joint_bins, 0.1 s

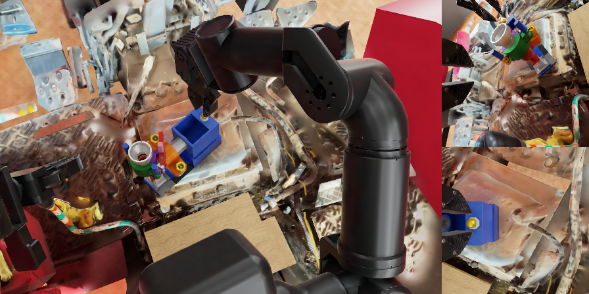R joints 42 -165 -29 -87 123 -8 -56, 524 -161 274, 0 0 -100, -92 -39 0, 24. L joints 0 159 -1 -131 -19 -9 17, 441 151 378, 50 -50 -71, 34 87 -37, 21. Camera 7 4 1167, 41 -16 -90, -38 -93 0

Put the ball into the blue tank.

131 132 122 127 135 123 127 56 128 128 128 128 128 128 128 53
